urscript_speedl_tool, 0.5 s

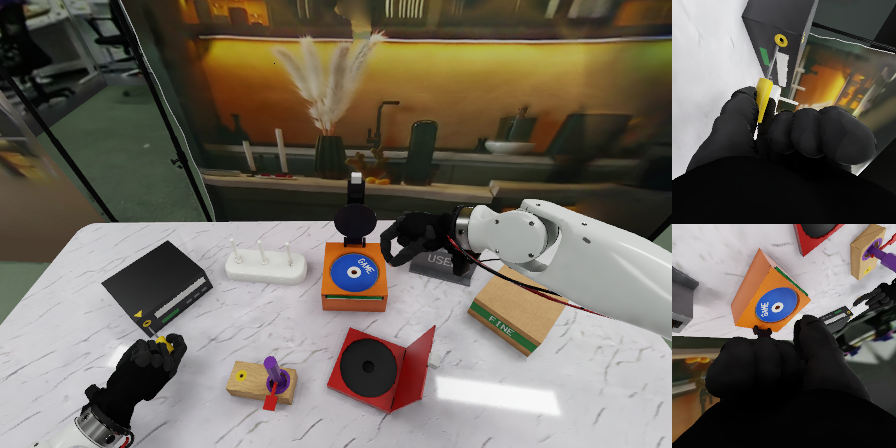R 92 498 394, -79 47 -39, 24 -34 -91, 0, tips 14 -142 183, 12 -160 185, 10 -130 121, 20 -128 110, 29 -125 98. L -380 654 290, -24 65 72, 52 -54 66, 14, tips -35 144 180, -35 178 182, -16 137 116, -2 136 108, 9 134 100. Camera 702, -2 71 71, 100 2 0

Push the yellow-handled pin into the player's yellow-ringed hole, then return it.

speedl(in_tool([0.000, 0.000, 0.000, 0.00, 0.00, 0.00]), a=5) # right
rq_move(255) # right
set_thumb([0.000, 0.000, 0.000]) # right
set_index([0.000, 0.000, 0.000]) # right
set_middle([0.000, 0.000, 0.000]) # right
set_ring([0.000, 0.000, 0.000]) # right
set_little([0.000, 0.000, 0.000]) # right
speedl(in_tool([0.012, 0.002, 0.015, -0.04, 0.09, 0.04]), a=5) # left
rq_move(255) # left
set_thumb([0.000, 0.000, 0.000]) # left
set_index([0.000, 0.000, 0.000]) # left
set_middle([0.000, 0.000, 0.000]) # left
set_ring([0.000, 0.000, 0.000]) # left
set_little([0.000, 0.000, 0.000]) # left
